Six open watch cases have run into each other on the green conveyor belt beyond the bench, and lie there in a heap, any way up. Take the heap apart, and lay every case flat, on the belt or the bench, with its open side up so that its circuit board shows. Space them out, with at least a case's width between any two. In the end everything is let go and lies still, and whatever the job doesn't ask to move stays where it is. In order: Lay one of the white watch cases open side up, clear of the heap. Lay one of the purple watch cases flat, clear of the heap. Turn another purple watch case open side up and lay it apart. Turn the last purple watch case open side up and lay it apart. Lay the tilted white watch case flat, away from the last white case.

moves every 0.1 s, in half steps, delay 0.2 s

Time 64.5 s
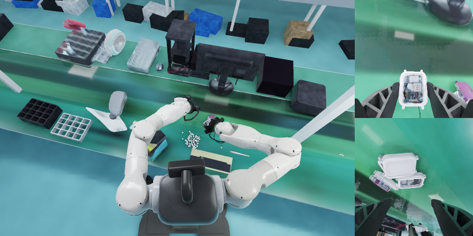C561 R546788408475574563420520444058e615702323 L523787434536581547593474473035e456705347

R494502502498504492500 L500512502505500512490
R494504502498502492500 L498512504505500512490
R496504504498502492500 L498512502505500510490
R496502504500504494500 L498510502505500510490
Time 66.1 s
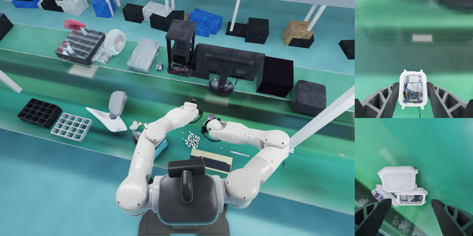C561 R546793409496582557420532449058e607704332 L522794435516582555596499472035e466708346

R496498502 L498502500
R496498500
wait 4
R496500504494504494500 L500508500
R495502510485506491500 L500516500
R495504516483506491500 L500518500
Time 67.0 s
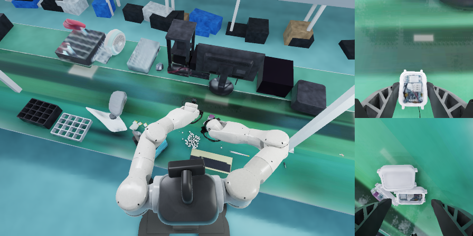C561 R546794408499583555420532450058e606704334 L522795435515582555596501472035e468709345

R503506516485506491500 L500516502
R503514514492504494500 L500516502
R501518516 L500518500
R502516508 L500510500
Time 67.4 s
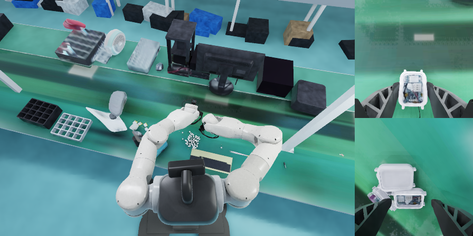C561 R545795411505588547420531449058e601704338 L522798435516582555596501472035e469711344

R502510502500500500477 L500502500498500498518
R502504502500500500477e494488506 L502500502498500498518
R502504500500500500486e494488506 L502498502500500500513
R502504500500500498493
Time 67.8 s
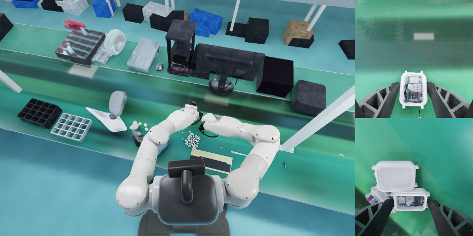C561 R545797412505588547420531450043e599705340 L522800435516582554596500472050e470712344

R500494496 L502488498
R500484496 L500478496
R498476496 L500470496
R498470502 L502472494
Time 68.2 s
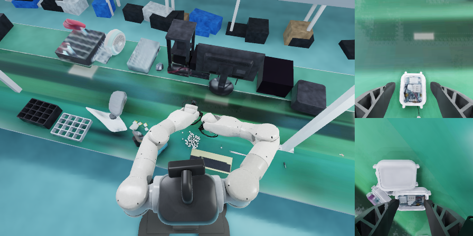C561 R545796412506588547420532449036e599703340 L522798435515582555596501472051e469710345

R498470502 L502470494
R498470502 L502470494
R498470502e500472502 L504470494
R496472502e500468504 L502472496e480490503
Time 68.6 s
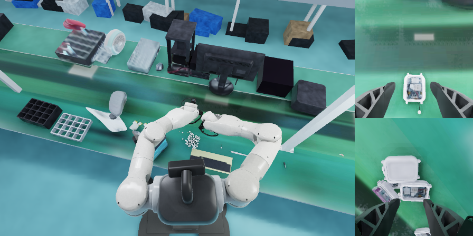C561 R545791412506588547420532449036e600700340 L522792434515582555596501472051e465706346

R498482502 L502482498e486498501
R498492500 L502496498
L504502496
hold
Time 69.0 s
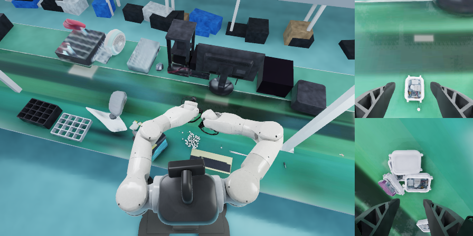C561 R544787412505588547420532449036e600697340 L522788434516582555596500472051e462705347

hold
hold
hold
hold
hold
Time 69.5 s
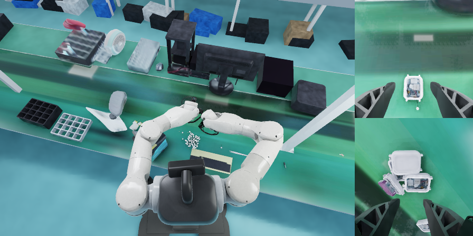C561 R545787412506588547420532449036e600697340 L522788433516582555596500472051e462705347

R502508498498500504519
R502516496498500506519
R508522494498500504512
R506522494496500504500
R506518498
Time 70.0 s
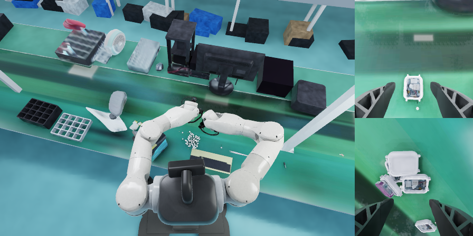C561 R544789411503589546419529449054e601698339 L522788433516582555596500472051e462705347

R506514500498500502500
R504514498
R504512500500500502500
R504512502500500502500
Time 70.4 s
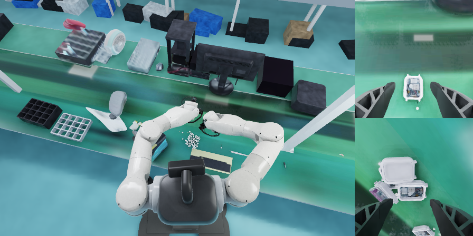C561 R545792410501589545419527448055e601699339 L522788433516582555596500472051e462705347

R506510502498502502500e498494502
R504510502e496494502
R500508504500500502500
R500508502
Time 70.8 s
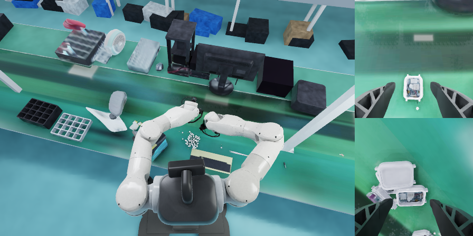C561 R545794411500590544418525449055e601699339 L522788433516582555596500472051e462705347

R504510500498500502500
R504510502
R504506502
R502506502
